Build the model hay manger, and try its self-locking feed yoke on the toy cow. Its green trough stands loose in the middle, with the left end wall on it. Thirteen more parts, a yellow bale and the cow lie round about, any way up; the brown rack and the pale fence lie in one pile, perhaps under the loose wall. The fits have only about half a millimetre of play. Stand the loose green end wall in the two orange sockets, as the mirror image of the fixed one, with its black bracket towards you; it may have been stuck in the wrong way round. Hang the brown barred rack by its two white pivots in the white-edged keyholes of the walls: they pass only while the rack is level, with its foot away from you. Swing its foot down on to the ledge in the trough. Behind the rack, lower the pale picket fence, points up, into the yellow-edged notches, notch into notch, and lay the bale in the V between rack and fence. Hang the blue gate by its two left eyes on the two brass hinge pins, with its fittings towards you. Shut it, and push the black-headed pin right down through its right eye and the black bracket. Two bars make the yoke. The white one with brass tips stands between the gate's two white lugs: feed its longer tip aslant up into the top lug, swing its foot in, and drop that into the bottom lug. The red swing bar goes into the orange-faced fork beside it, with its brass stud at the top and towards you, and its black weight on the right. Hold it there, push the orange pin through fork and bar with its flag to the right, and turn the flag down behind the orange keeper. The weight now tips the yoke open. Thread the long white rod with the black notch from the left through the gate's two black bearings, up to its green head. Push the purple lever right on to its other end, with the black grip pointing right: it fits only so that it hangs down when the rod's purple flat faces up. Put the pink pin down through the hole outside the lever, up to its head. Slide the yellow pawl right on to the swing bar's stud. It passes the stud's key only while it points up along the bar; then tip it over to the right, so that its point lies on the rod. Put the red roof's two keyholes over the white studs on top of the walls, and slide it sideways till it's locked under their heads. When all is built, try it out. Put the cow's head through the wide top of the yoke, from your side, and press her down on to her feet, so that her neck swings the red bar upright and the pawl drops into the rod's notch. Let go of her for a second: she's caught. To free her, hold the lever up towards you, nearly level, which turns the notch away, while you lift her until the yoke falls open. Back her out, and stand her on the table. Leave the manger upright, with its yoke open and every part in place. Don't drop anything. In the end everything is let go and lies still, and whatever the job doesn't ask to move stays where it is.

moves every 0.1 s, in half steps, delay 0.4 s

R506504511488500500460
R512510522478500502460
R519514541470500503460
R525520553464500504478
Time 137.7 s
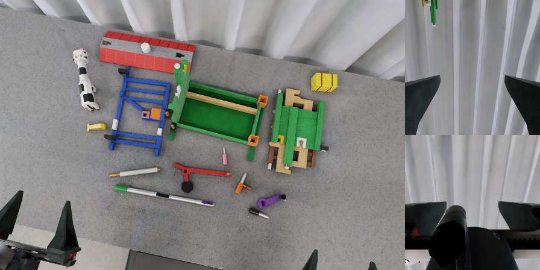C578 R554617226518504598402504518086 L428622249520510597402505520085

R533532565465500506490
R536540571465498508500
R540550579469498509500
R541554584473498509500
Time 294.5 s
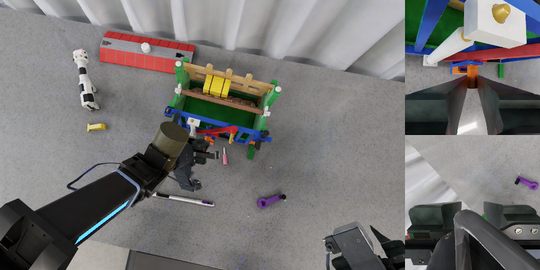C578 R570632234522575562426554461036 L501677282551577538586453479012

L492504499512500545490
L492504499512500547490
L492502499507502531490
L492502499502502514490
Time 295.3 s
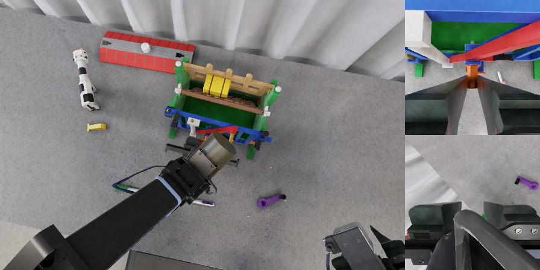C578 R570632234522575562426554461036 L500677283513586549597499476012

L496502499
L496502501
hold
hold
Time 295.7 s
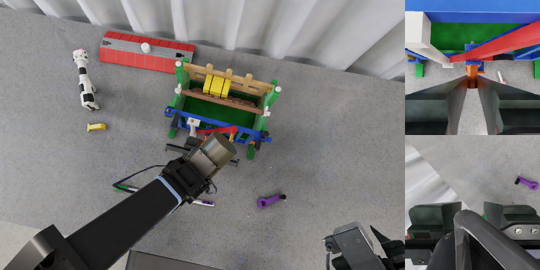C578 R570632234522575562426554461036 L500677283512587549597500475012

L498500500500500500525
L498500500500500500525
L498502500500500500519
L502500498
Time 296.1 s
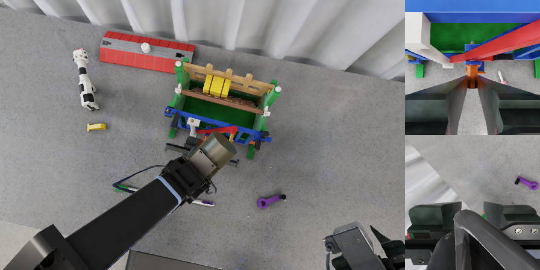C578 R570632234522575562426554461036 L500677283512587549597500475012

hold
hold
hold
L501482496
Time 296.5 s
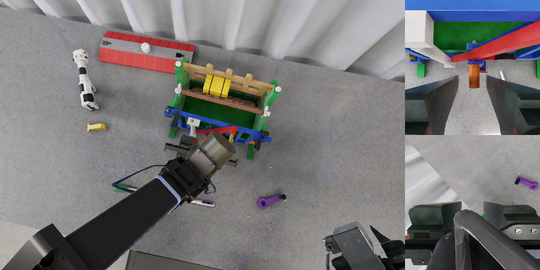C578 R570632234522575562426554461036 L499678283512587548597501475036

L498464490
L490460488500494498500
L484470487495488497500
L468490481491476495500
L458498479489468494500
L439508478485454492500
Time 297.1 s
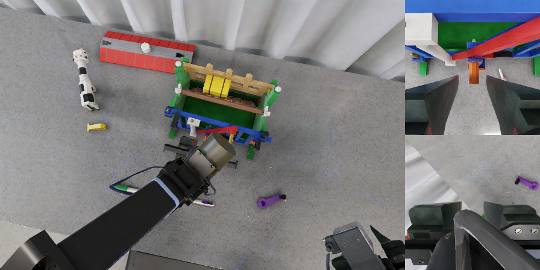C578 R570632234522575562426554461036 L499673281513587548597500475036

L427516476482442491500
L414522474482432491500
L408526471482428491500
L408524471486424490500
